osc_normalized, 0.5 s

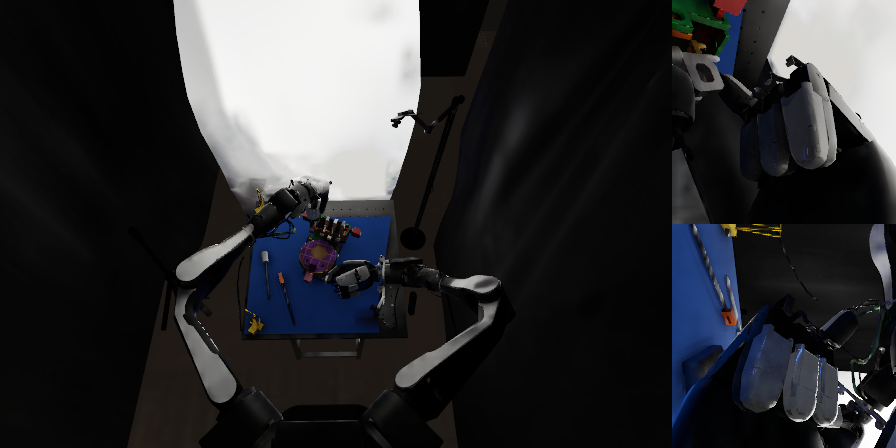R 317 -22 182, 0 66 75, -25 -73 64, 25, tips 47 100 66, 49 48 71, 27 75 4, 40 74 -11, 54 71 -26. L 561 27 137, -29 -56 -77, 93 -36 -9, 21, tips 30 -98 70, 28 -53 73, 13 -73 13, 26 -76 -3, 41 -77 -15. Camera -139 -24 1206, 53 0 -85, 0 -100 0

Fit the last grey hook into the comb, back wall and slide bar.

[0.010, -0.046, -0.014, -0.145, -0.546, 0.029, 0.36, 0.000, 0.000, 0.000, 0.000, 0.000, 0.000, 0.000, 0.000, 0.000, 0.000, 0.000, 0.000, 0.000, 0.000, 0.000, -0.011, -0.002, -0.004, -0.001, 0.004, -0.004, 1.00, 0.000, 0.000, 0.000, 0.000, 0.000, 0.000, 0.000, 0.000, 0.000, 0.000, 0.000, 0.000, 0.000, 0.000, 0.000]
